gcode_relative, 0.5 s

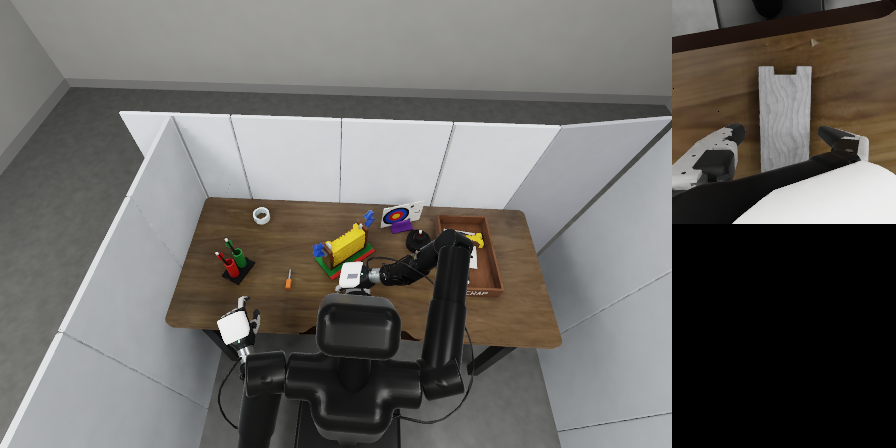R 338 -15 52, -15 2 -99, 20 98 -1, 71, tips -5 93 187, -5 183 182, -14 122 115, -33 124 111, -52 127 109. L 263 321 131, 85 -16 -50, 51 44 74, 41, tips 10 111 182, 8 172 178, 17 124 115, 36 124 110, 55 128 108. Camera -186 30 1253, 57 1 -82, 1 -100 -1

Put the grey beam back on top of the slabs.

T1 G91 G1 X-1.9 Y3.6 Z-5.7 A0.0 B0.0 C0.0 S78.3
T2 G91 G1 X0.0 Y0.0 Z0.0 A0.0 B0.0 C0.0 S46.2
